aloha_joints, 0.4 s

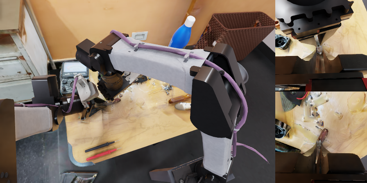R joints 36 124 98 -67 12 103, 331 10 29, 8 -20 -98, -92 -40 1, 9. L joints -7 111 42 20 69 47, 322 39 18, 11 -96 -27, -99 -12 0, 18. Camera 92 72 554, 40 -28 -87, -30 -94 16
[-0.129, 1.936, 0.732, 0.345, 1.210, 0.823, 0.21, 0.630, 2.171, 1.716, -1.171, 0.208, 1.796, 0.11]

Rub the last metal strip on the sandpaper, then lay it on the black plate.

[-0.137, 1.937, 0.730, 0.346, 1.193, 0.819, 0.09, 0.566, 2.119, 1.633, -1.154, 0.253, 1.744, 0.00]
